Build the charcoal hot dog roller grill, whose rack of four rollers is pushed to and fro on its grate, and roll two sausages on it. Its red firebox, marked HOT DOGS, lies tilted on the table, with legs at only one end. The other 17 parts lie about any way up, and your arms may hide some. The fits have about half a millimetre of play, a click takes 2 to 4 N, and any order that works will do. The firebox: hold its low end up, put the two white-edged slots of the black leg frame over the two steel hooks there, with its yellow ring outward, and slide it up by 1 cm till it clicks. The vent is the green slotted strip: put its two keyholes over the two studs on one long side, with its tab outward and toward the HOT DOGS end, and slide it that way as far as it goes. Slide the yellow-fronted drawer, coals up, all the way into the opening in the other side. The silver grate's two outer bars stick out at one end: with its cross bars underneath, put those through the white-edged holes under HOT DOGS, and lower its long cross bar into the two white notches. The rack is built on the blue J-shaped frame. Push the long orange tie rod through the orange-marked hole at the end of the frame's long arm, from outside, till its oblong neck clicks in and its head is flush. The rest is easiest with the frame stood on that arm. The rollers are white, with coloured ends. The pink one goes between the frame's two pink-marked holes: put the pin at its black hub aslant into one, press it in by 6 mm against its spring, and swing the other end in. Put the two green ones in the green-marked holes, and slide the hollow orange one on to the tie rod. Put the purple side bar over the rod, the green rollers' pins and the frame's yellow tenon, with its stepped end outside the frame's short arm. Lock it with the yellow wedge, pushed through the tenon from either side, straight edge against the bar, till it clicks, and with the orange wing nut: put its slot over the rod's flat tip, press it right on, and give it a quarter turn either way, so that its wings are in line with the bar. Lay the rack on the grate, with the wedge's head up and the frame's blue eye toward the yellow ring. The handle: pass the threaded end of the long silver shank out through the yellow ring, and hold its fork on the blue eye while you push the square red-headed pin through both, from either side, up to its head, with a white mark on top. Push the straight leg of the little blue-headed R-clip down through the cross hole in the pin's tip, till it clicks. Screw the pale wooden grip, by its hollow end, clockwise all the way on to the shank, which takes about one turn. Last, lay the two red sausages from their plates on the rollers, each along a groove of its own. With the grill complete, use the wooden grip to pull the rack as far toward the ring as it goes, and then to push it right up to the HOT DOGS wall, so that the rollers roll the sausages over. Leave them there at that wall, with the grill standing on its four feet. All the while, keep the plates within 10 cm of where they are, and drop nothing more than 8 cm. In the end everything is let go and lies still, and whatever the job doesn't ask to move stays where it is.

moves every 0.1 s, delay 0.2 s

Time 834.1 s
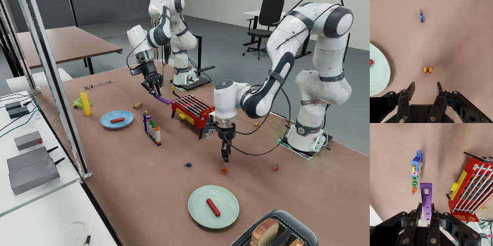C534 R465641525532588464572501569021e473548659 L549680449513599496527500596051e628540486

R476520478499511498490
R481528482499509498490
R485532485500507499490
R489529487500505499490
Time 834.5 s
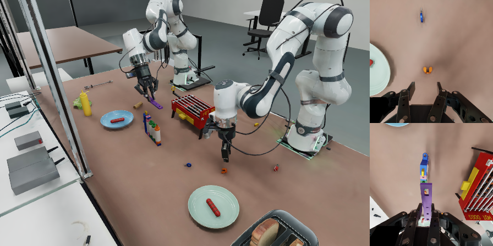C534 R458645520529587460580500560021e470551656 L549680449513599496527500596051e628540486

R493525489499503499490
R495520491
R496517492
R497514493
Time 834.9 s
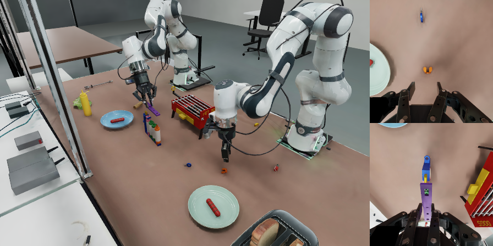C534 R455653518528587460582500557021e469555652 L549680449513599496527500596051e628540486

R497512494
R497511494
R497512495
R497513495
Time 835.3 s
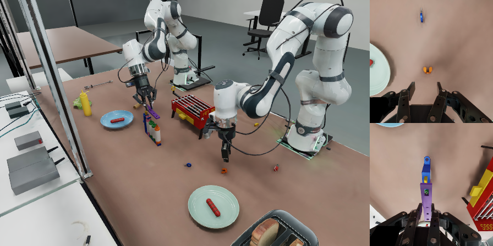C534 R455656518528587460583500556021e468556651 L549680449513599496527500596051e628540486

R497511495
R498509495
R498506495
R498504495
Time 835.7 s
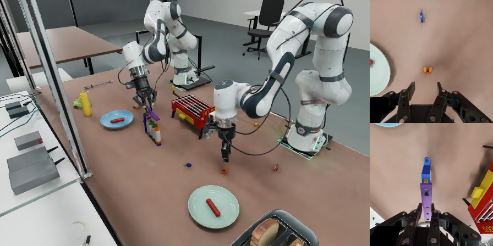C534 R455659518528587460583499556021e468557650 L549680449513599496527500596051e628540486

R498503495
R497503496
R498503496
R499502497
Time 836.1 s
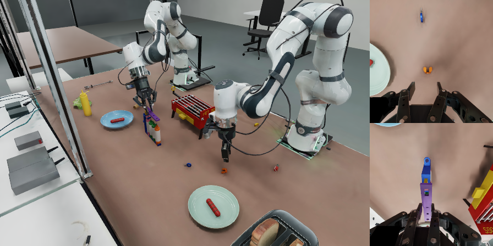C534 R455659518528587460583500556021e467557650 L549680449513599496527500596051e628540486

R499501497
R499500497
R499500497
R499500497
